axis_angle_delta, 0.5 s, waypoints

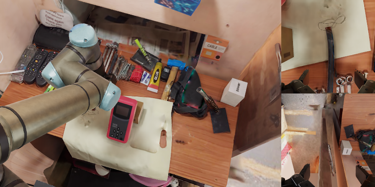R 371 -355 434, 49 2 -87, -3 100 1, 87. L 488 309 52, 0 0 -100, 3 100 0, 87. Camera 131 18 909, 39 13 -91, 31 -95 0

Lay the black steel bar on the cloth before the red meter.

left position: 0.3 -0.2 -1.2; rotation: 0.08 -0.01 -1.00 0.6; gripper: 8.4
